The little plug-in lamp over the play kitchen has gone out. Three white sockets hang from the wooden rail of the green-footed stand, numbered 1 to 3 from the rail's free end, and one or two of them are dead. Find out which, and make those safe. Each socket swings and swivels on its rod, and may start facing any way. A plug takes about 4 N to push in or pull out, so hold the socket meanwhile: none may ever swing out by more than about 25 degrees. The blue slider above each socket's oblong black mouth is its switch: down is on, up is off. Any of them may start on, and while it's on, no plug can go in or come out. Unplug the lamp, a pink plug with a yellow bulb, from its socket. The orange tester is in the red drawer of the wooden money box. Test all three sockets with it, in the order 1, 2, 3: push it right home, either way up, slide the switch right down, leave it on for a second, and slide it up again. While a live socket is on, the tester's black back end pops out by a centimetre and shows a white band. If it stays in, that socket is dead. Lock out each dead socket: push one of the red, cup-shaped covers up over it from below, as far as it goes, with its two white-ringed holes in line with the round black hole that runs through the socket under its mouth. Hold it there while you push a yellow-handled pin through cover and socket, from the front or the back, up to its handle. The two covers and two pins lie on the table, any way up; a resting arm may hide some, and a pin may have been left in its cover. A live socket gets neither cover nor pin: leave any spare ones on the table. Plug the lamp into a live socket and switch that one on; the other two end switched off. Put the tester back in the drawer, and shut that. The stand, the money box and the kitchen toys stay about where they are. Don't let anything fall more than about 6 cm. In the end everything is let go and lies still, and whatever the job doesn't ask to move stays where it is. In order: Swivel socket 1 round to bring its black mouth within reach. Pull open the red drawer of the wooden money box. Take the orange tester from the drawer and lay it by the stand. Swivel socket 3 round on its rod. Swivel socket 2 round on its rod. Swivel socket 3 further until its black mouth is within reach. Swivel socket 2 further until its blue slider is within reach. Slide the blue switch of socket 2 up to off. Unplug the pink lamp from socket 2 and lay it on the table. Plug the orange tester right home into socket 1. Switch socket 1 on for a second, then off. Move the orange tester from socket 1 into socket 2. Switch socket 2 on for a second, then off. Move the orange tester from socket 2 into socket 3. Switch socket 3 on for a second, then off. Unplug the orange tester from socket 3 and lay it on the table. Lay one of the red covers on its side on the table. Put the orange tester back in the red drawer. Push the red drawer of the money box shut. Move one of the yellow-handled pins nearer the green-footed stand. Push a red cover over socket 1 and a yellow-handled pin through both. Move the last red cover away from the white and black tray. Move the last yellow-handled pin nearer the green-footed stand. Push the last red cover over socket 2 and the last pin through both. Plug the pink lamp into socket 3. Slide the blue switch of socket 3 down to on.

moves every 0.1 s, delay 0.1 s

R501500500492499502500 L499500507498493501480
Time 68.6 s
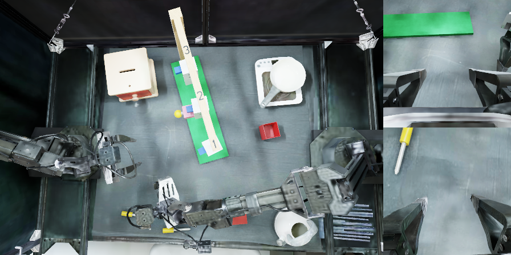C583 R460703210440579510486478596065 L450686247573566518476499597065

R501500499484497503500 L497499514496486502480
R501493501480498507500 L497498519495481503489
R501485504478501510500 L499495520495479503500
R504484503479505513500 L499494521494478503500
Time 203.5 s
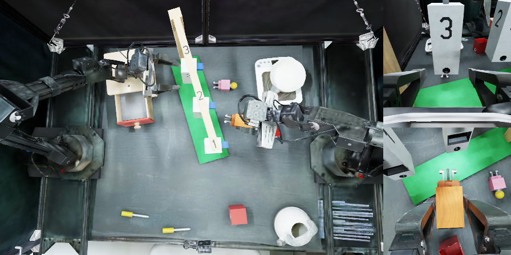C583 R527676267433573509515502599036 L483679308597524499501499600064

R508499473501503500490 L485492476504494503492
R507498469 L487491473505493503495
R505500468503500501490 L494497467506494505500
R504501471 L499504463508494507500
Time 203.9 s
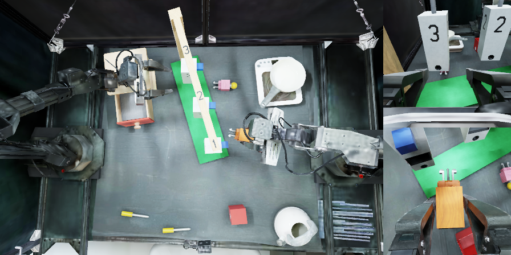C583 R530676257433574511519503598036 L478675301596526507494494600057

R503502469503500500490 L502507460508495509500
R500503467503500500490 L499509460508496510500
R496505465 L493510461507497511500
R494506463503500500490 L490510462507497512500
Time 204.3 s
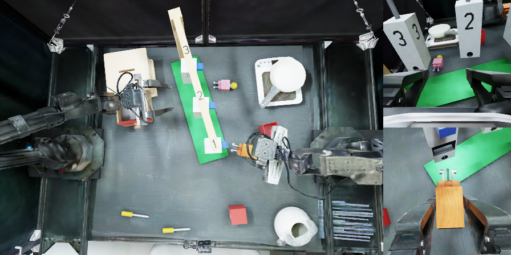C583 R531677243434574514522502597036 L478676286592535516490480597057

R487508465 L488510462505499513500
R480509467503500500490 L486511462502501513500
R474508469502501501490 L485512463502503514500
R480504480 L489511476501502510500
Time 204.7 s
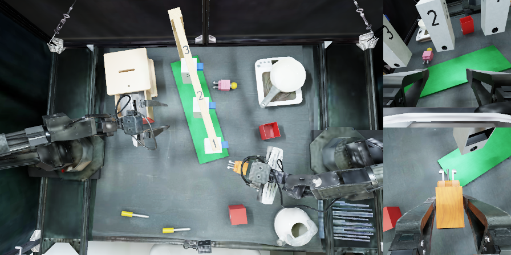C583 R528682233435575516524500597036 L475677273588545518493473596057

R475505485 L489509476500503510500
R467507488501501501490 L486510474499502512500
R461511486501502501490 L484511466499504515500
R472506489 L489508476499503511500
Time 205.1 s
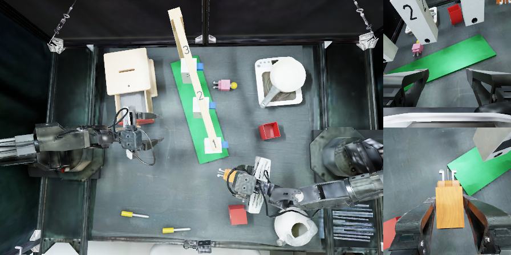C583 R519686226436575518526499597036 L469679262581557515502473596057

R471506493 L491506479500503510500
R465508494500501502490 L491504479501503511500
R458511495499502502490 L489504472501505512500
R468506499 L493502480501504509500
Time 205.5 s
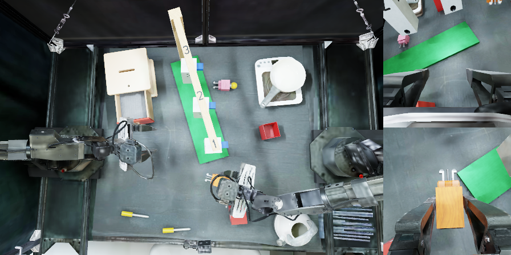C583 R511690223436575519526498597036 L465681255575565512508473596057

R468505501499502502490 L494501484500503509500
R463507501500502502490 L493502485499503511500
R458510500500503502490 L492503480499504513500
R468504502500503502490 L495503485499503509500
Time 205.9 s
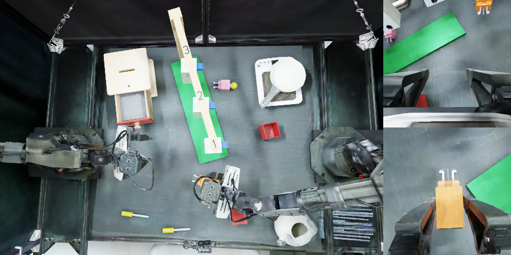C583 R499696222437575520528498596036 L461682247565575508516476596057

R469506502 L496503486499503509500
R464509502499502502490 L495503486498503511500
R459513502500503502490 L494503484497504513500
R469506502500502502490 L496502488498503510500
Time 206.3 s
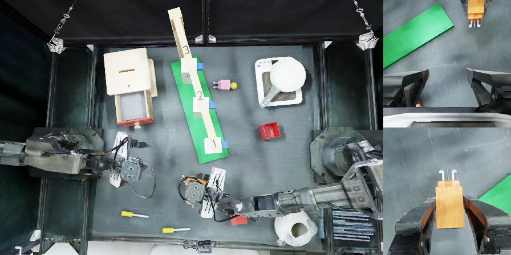C583 R490701221437575521530499595036 L459682242558581503521481596057

R479509503 L497502489498503509500
R484512503 L496502488498503510500
R485514504499502502490 L496502488497503510500
R486511504499502503490 L497502489498503509500
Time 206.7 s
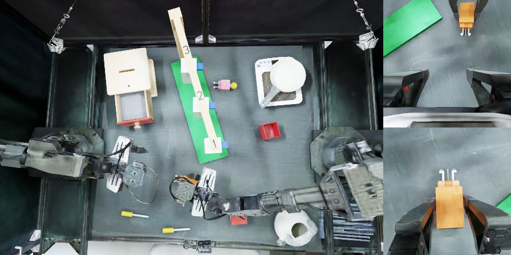C583 R484709220438576522531498595036 L456683237547588497527489596057

R489504504500501503490 L499502493499502506500
R491498504 L499502492498502507500
R492494504 L499502492498502508500
R492494504 L498502492498502509500
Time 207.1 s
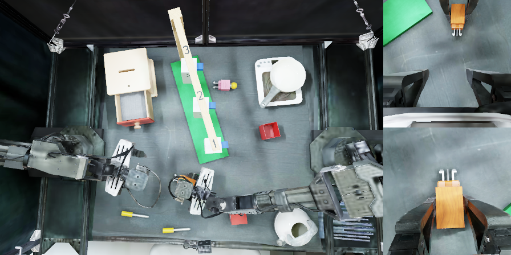C583 R483713220438576522531498595036 L454683234540591493529494595057

R493494504 L498502493498502508500
R493494504 L499501493498502507500
R493493504 L500502495499501505500
R493495504 L501501498500501503500
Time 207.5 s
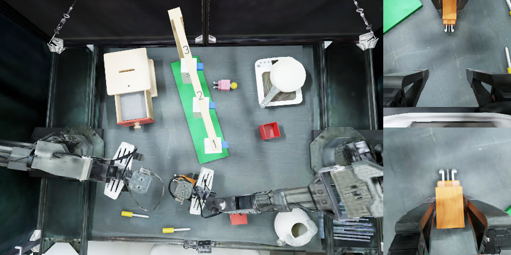C583 R483713220438575522531498595036 L453683232533594490531499595057

R493497504 L502501500
R493496504 L503501500
R494496504 L503501500
R495496504 L503501501
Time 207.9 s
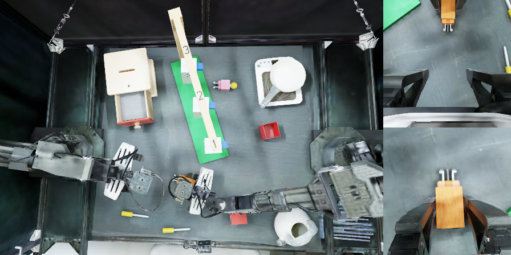C583 R483713220437575522531498595036 L453683232532594490531500595057

R495496504 L502500500
R495496505
R495496505
R496497505
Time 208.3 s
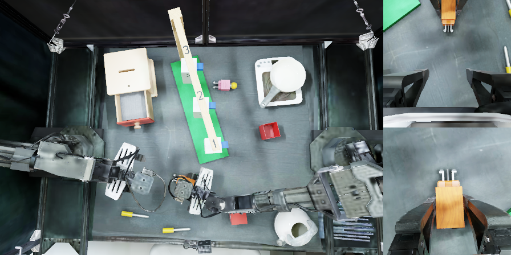C583 R482713220437575522531498595036 L453684232531594490532500595057

R497497504
R498497502
R498497501
R498497498
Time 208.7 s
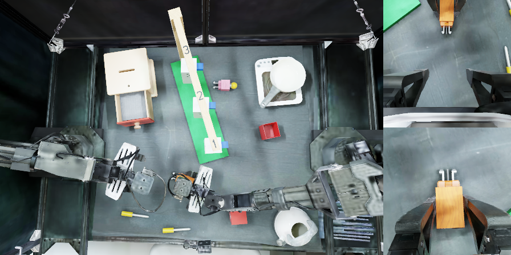C583 R482713222437574522532499595036 L453684232531595490532499595057

R499497498
R500498499
R500498498
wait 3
R500499499500500500521
R500499499500500500521
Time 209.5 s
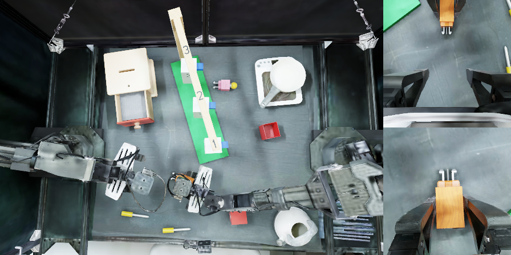C583 R481713221437574522532499595041 L453684232531595490532499595057

R500500499500500500515
R500499499
hold
hold
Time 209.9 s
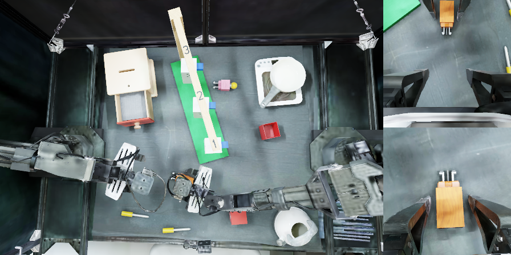C583 R481713221437574522533499595055 L453684232531595490532499595057

hold
R504485498
R507470498
R507474498
R518482494498499494510
R529489490498497487510
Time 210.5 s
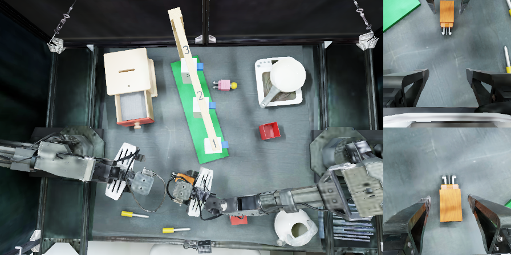C583 R483704220437575522531498595059 L453684232531595490532499595057

R532489486497495483506
R532492483496495480500
R529493481495495480500
R527492480495495480500
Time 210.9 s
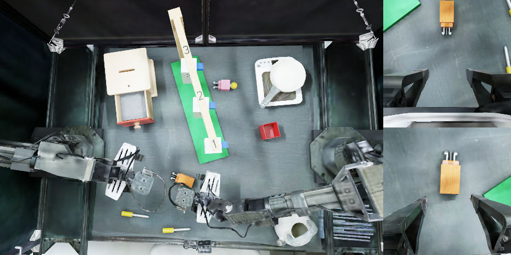C583 R494701215455588516522493597064 L453684232531595490532499595057

R526492478495495480500
R526491479496495480500
R526492479496495479500
R526495479497494479500
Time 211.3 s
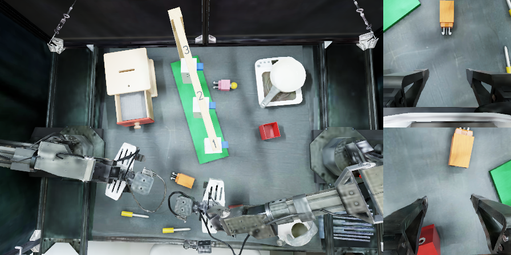C583 R503697209475596510513493599064 L453683232531595490532499595057

R524499481497495481500 L513507496
R521500484498496482500 L527512492
R519501485498496484500 L533515490
R518501486498495485500 L536515489
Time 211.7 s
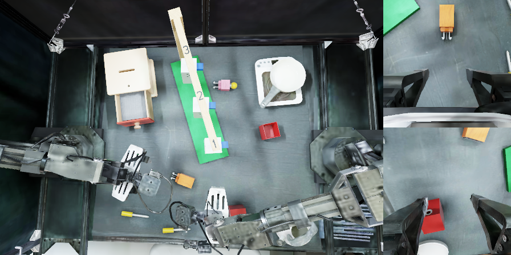C583 R511695203496600506505494600064 L458686230531595490532499595057

R518500486498495485500 L537515489
R518500486498496485500 L536515489
R518501486498496486500 L533517490
R516502488499496487500 L529517491
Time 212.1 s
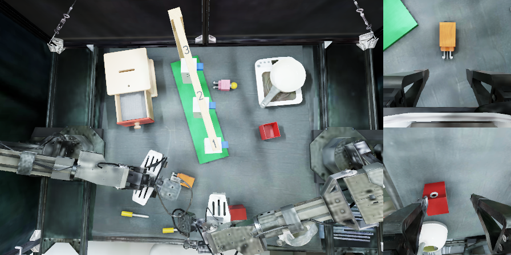C583 R518693198515599504498497600064 L472693226530595490532499595057

R514503489499496488500 L524515492
R512502491499497490500 L519513494
R508503493499498493500 L514509495
R508506494499499493500 L508503498
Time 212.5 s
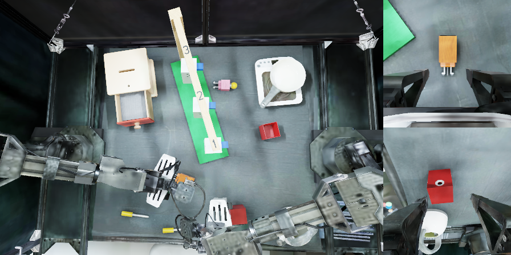C583 R522692195524597504494498600064 L478699224530595490532499595057

R509509495499499494500 L504499499
R509510496499499494500 L503497500
R509510495499498494500 L502498500
R510510496500499494500 L502498500
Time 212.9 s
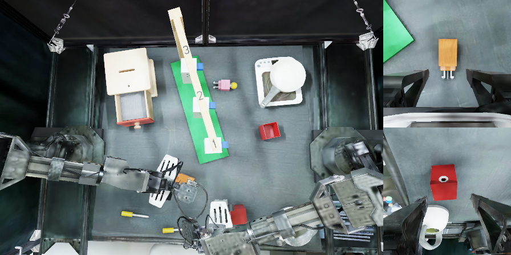C583 R525693193530595503492499600064 L479699224530595490532499595057

R509510496500499494500 L502498500
R509510496500499494500 L501498500
R507509497500499495500
R504506498
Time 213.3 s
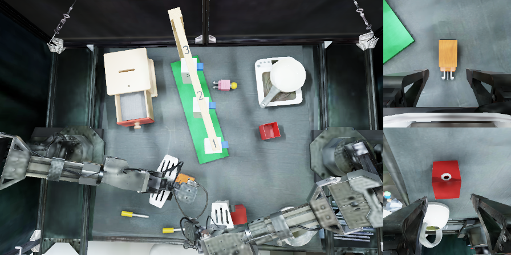C583 R527695192534594504490500600064 L479699223531595490532499595057

R503505498
R502505499
R502505499
R502505499
R502504499
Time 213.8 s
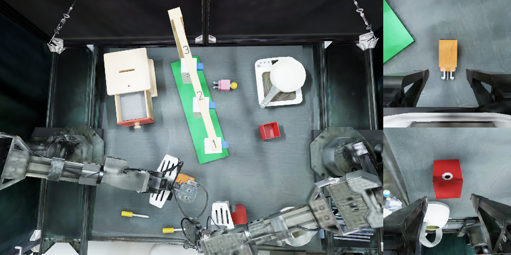C583 R527696192535593504490500600064 L479699223531595490532499595057

R501503500
R501501500
hold
hold
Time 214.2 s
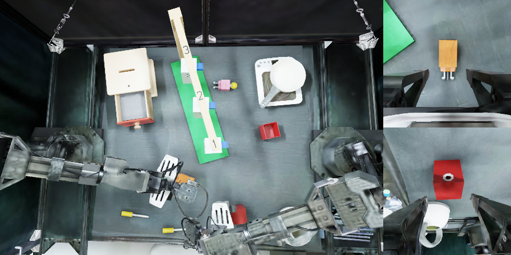C583 R528696192536593504490500599064 L480699223531595490532499595057

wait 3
R502511501 L507510498
R505520500 L515519496
R506525501 L517527495
R507526501 L517528494
R506525501 L513527495
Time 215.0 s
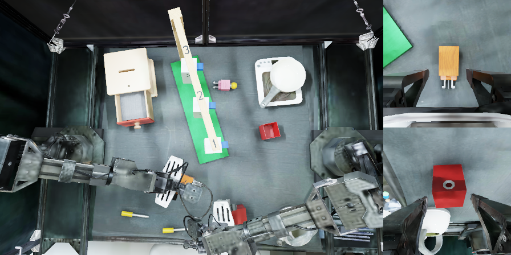C583 R529703192536593504490500600064 L484706222531594490532499595057

R506526501 L510527495
R504517501 L507518497
R503508500 L504509497
R502502500500500500475 L502504498499501500470
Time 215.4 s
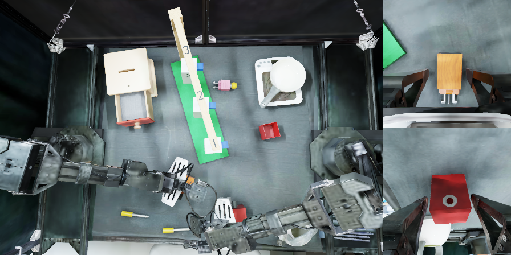C583 R530709192536593504490500600064 L486712222531594490532499595057

R502502500500500500475 L501502498500501500470
R501501500500500500485 L500503499500501501483
R501501500500500500491 L500503500500501501492
R501500500500500500491 L500502500500501501492
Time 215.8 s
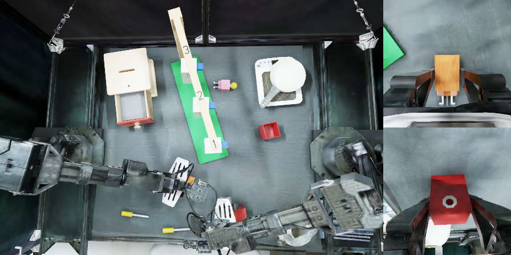C583 R531710192536593504490500600049 L487712221532594490532500595035

R501501500500500500490 L500502500500500501492
R499490500499499506490 L499502500
R497479500497498513490 L499502500
R494478500497497516490 L496488506500497500490
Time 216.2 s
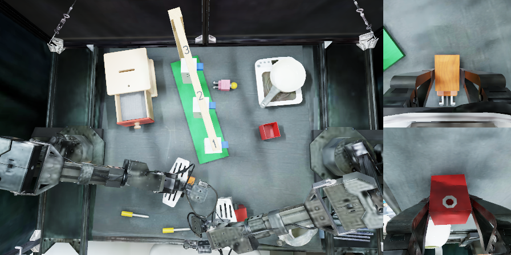C583 R531708193531595503490500599049 L487712221531594489532500595035

R490481501498497517490 L493475510500493500490
R489487502499497516490 L492462513500491500490
R488490502498498515490 L487463522500491499490
R487490503498498515490 L483469530500492499490
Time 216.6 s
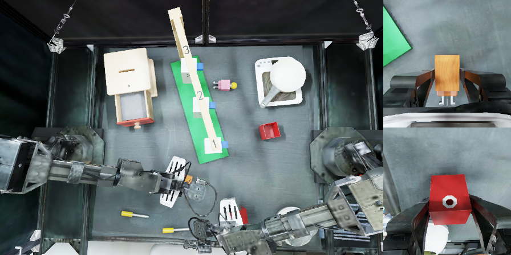C583 R529705193515599502486501599049 L484705223531595492526500596035

R486491503498498515490 L481474535500491499490
R489491502499499512490 L484483527500493499490
R489492501499498512490 L483485527500494500490
R488493502499498513490 L480485529500494500490
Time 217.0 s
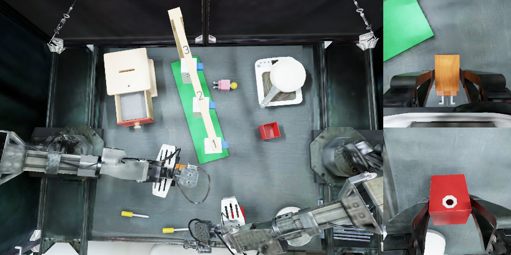C583 R525704193499600500483500598049 L479697233532595494517500598035

R486493502498498514490 L477483534500493500490
R489493502498499511490 L482487527500494500490
R488493502498499511490 L482488527500495500490
R486493503498499512490 L479488529500495500490
